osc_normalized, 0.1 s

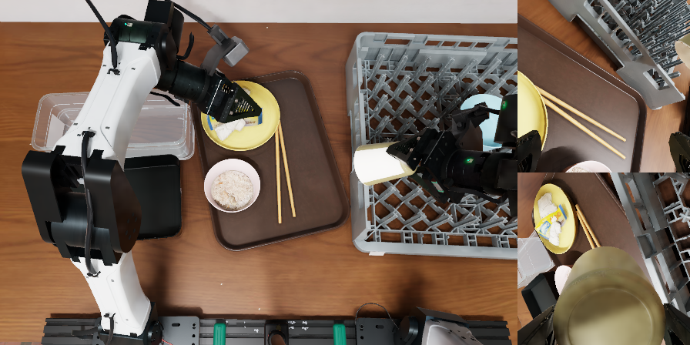R 286 -204 222, 42 47 -78, -39 -68 -62, 62. L 406 62 203, -2 -82 -57, -70 -40 59, 78. Camera 62 37 789, 34 0 -94, 1 -100 0

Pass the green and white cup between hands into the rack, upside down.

[-0.004, -0.067, -0.001, -0.086, 0.032, -0.033, 0.56, 0.039, -0.013, -0.020, 0.069, -0.063, -0.059, -0.52]
